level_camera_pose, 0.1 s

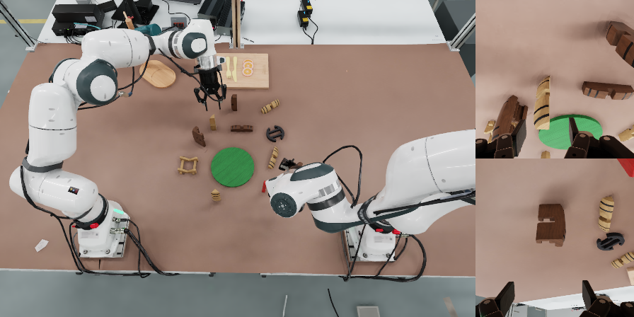R 229 919 424, 35 70 62, -87 -1 50, 82. L -119 997 745, 9 84 -53, 99 -1 14, 54. Camera 1123, -1 90 44, 100 1 0
R557730356535570562413499550082 L470749436509584447599499514054

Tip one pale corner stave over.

L468749438504584445600500506054
